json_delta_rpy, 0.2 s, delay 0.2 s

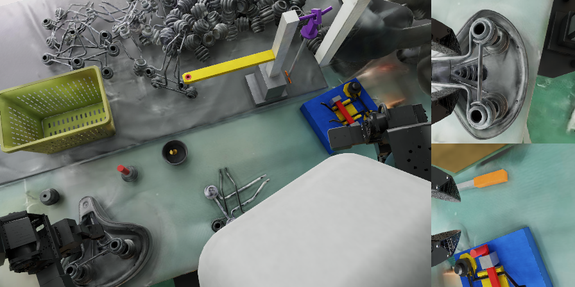R 221 -432 133, -7 -36 -93, 98 -21 0, 44. L 219 371 116, -9 -8 -99, -22 97 -6, 49. Camera 152 58 894, 27 -9 -96, -30 -95 0

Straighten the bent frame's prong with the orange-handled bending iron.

{"right": {"position": {"x": -21.1, "y": 0.3, "z": -13.6}, "rotation": {"roll": -1.6, "pitch": -0.4, "yaw": 1.4}, "grip": 0.48}, "left": {"grip": 0.07}}
